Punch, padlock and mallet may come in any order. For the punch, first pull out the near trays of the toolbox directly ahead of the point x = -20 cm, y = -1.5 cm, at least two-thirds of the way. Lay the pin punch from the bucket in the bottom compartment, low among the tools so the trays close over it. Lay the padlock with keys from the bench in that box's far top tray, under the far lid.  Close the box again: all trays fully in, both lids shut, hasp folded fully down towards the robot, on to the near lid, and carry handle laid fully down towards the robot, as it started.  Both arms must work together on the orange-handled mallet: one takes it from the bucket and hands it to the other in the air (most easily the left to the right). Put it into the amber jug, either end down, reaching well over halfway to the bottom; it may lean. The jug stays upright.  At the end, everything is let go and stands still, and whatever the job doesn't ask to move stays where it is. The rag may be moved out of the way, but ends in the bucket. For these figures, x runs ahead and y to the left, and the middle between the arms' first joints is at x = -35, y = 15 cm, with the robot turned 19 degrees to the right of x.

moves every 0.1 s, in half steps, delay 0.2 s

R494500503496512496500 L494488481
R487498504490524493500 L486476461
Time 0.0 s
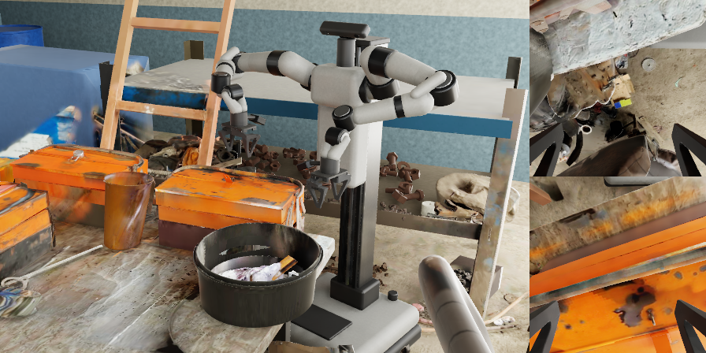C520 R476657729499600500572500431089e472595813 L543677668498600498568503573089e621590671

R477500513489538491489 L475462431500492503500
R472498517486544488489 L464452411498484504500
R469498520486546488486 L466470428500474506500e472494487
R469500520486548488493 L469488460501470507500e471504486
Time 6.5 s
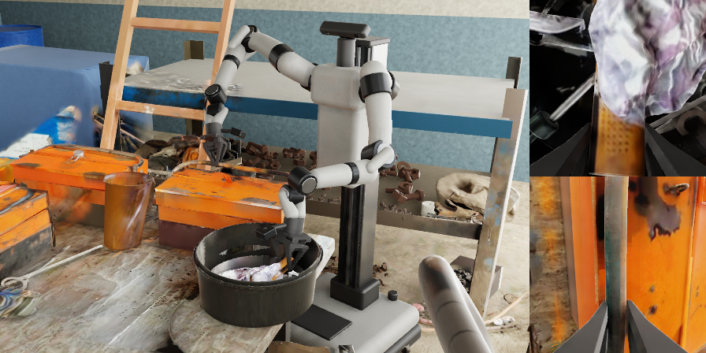C520 R457669732507585448463454419014e484575821 L510706623483597482445506584041e580642673

R487470477487498509514 L499434496500504506490e506508503
R488476475486498508513 L497424494498508510490
R488480473487500507509 L497414497499512514490
R490484471491500505500 L503408492497512514490
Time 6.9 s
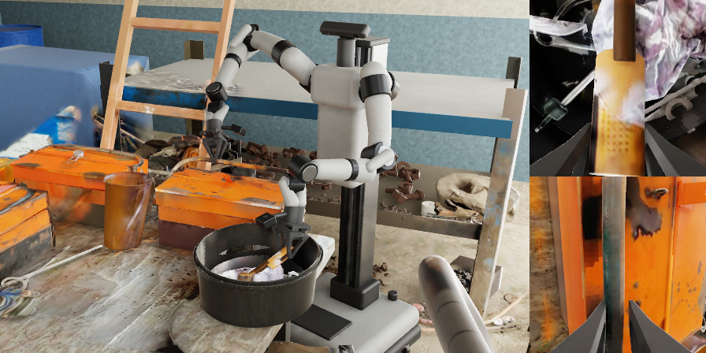C520 R456666731505583444464449421017e486574822 L510698624483597483446505584041e580644674

R490476466493500504500 L493400495495520524490
R488468460494498503500 L481398506494530532490
R482458451501498501500 L472408514497534538490
R478450441507500499500 L469420520498536540490
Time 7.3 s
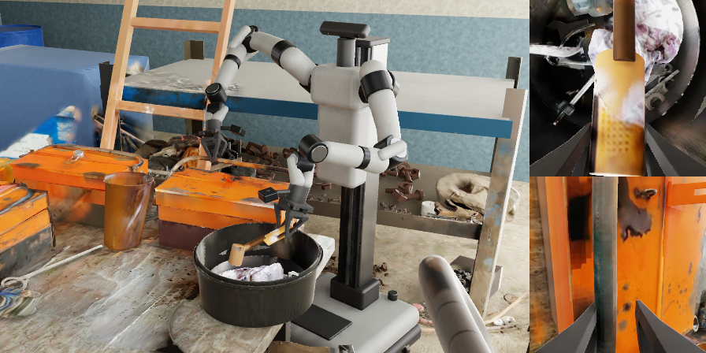C520 R455665728504581442466447423027e485576821 L508679626465593488458496590041e590636669

R475450431514500495500 L466430523497538541490e569444486
R472458428522500491500 L468432524497538541490e558456493
R472472422526500487500 L468440524495536539490
R474482418528498486500 L464446525495536539490
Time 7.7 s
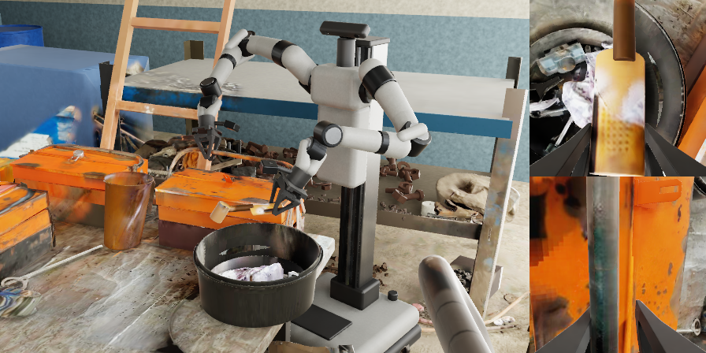C520 R451659719506587451464456418027e480581818 L500665631439579501484487598041e603626665

R478496420526498487500 L462460529497536538490
R482506421525498488500 L462468529498536537490
R486508434519498491500 L459478532500536538490
R488506443512498492500 L456486529498536540490
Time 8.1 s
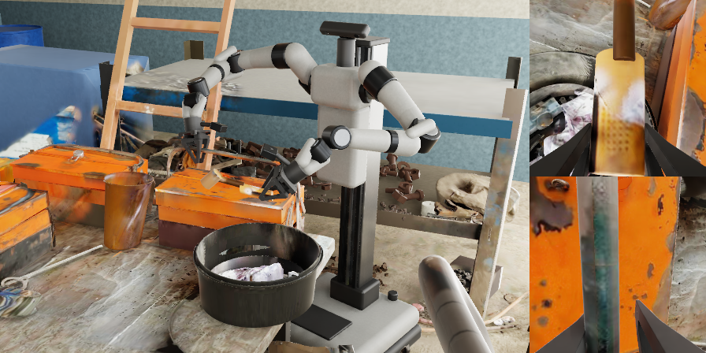C520 R444658706515594470461478411027e470595805 L492657638422560518513487598041e608624665

R494486473504498496511 L452492539500536541490
R499470496500498500511 L450494543500538541490
R500452508500500503514e504464510 L457494539500532533490
R497446508500500503508e504460510 L466492534500524524490
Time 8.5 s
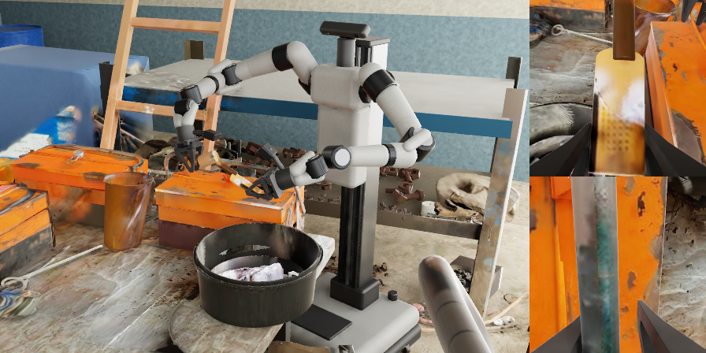C520 R442661698519596478460487409033e467603794 L484656643415538537538495592041e605631667

R500426500497500500510 L482490519499514514490
R503410494496500498507 L492490512500508506490
R505416482483500494510 L500492506
R507426469472500490507 L500492506
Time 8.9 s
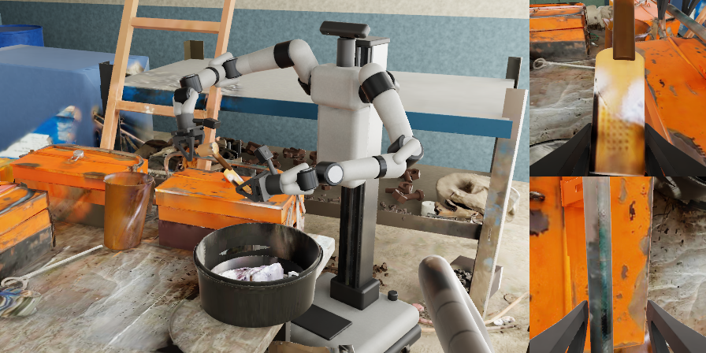C520 R442651698520595477461486409046e468597795 L479656647416526548549500587041e599637669

R511454465464502484510 L498492504
R516472461458500481507 L498492504
R514480460457500480510 L499492501
R516478458454500480507 L500492500
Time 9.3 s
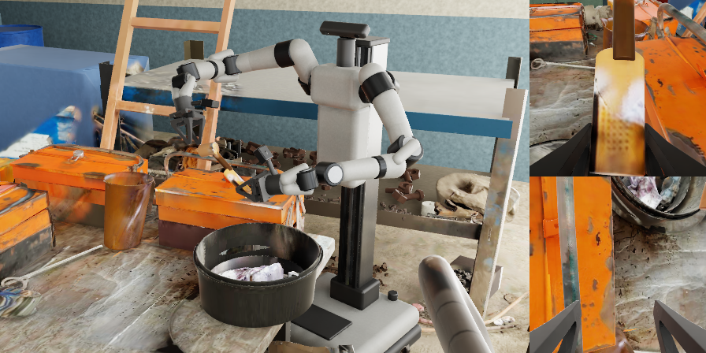C520 R444637691526586457458470414057e468596796 L479656647417526549550500586041e599637669

R516474455453500478510 L500494500
R516474455453500478507 L500496503
R515476454454500477510
R519476453454500477507
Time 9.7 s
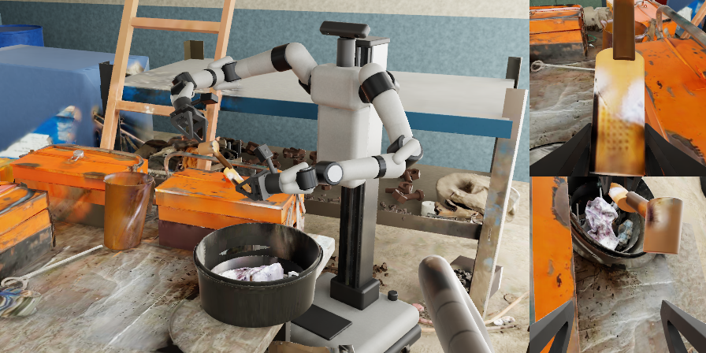C520 R447632682537564432453450427068e467603797 L479655648417526549551501586041e599637669

R516480461463500483508
R514482471471500486505
R506484483482500492500
R502488493492500497500
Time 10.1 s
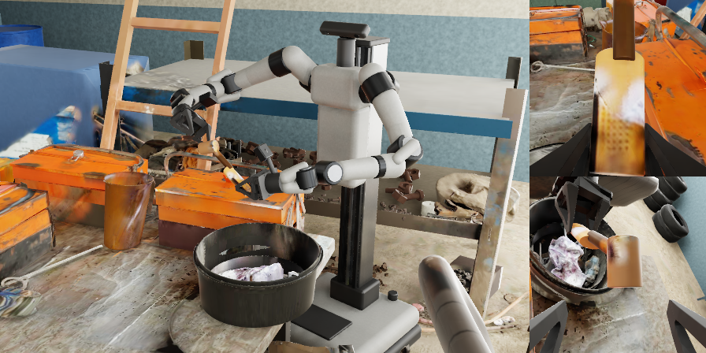C520 R450629674543538418446439443078e467612794 L479655648417526549551501586041e599637669

R500492500
R499492501
R499492501
R499492501
R499494501
hold
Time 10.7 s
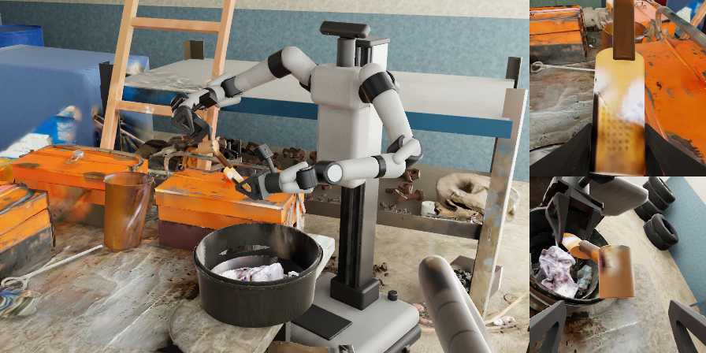C520 R451627672544532416444437446079e467615793 L479655648417526549551501586041e599637669

Le503474489
Le507446478
L499498493e504428475
L500500492e498426477
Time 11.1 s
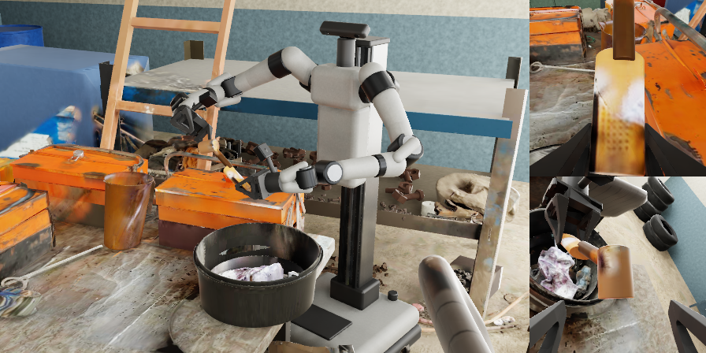C520 R451627672544532416444437446079e467615793 L479654648417525550552501586041e599635668

L500496492e492418480
L503494489e487410482
L506498486e479406486
L509500483497494500490e479418492
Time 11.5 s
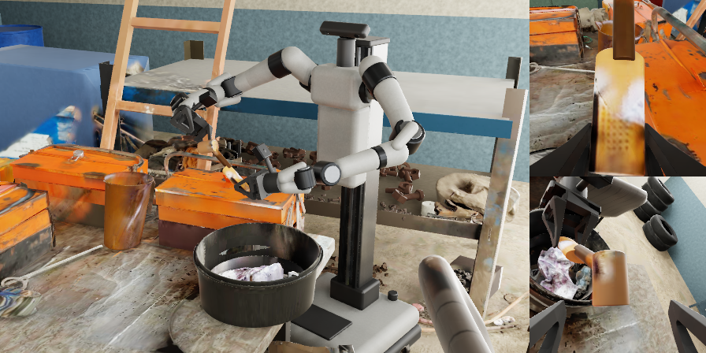C520 R451627672544532416444437446079e467615793 L478655650418525551553500585041e598625665

L509498481497494500490
L509500486
L509508489
L509512495
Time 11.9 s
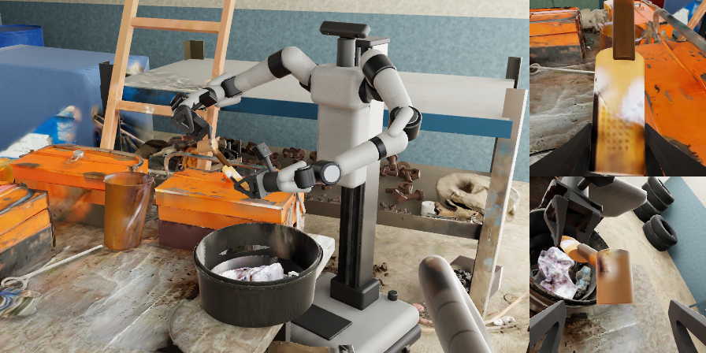C520 R451627672544532416444437446079e467615793 L478654649417525550552501585041e595614663

L507514502
L505512506
L501506504
hold
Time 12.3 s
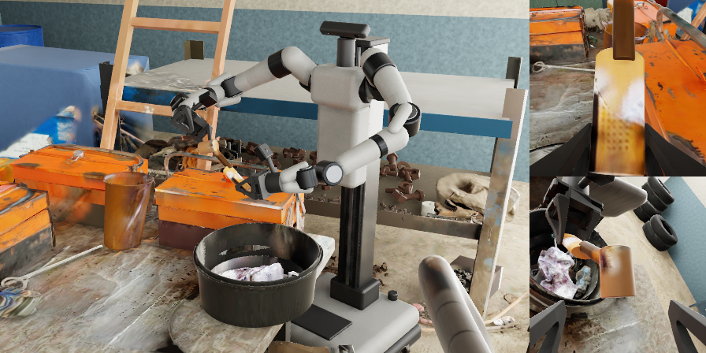C520 R451627672544532416444437446079e467615793 L479654647417525549551501586041e595611663

hold
L501504501
hold
hold
